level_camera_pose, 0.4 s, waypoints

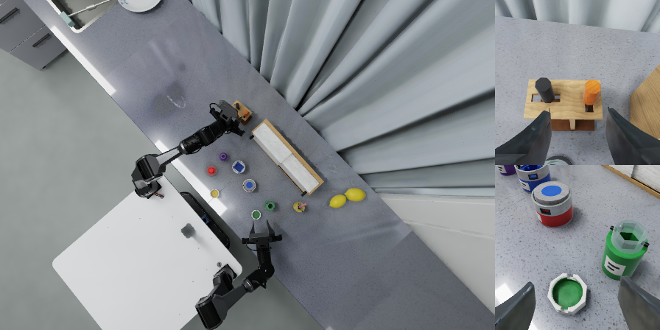R 56 1203 -144, -7 55 83, 100 -1 9, 56. L -52 1131 324, 47 70 54, 79 -4 -62, 41. Camera 1299, 0 100 10, 100 0 0
R514801214493555583600499509056 L487783331547570554579496438041

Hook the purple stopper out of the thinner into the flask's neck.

L491784331551559563578499437042
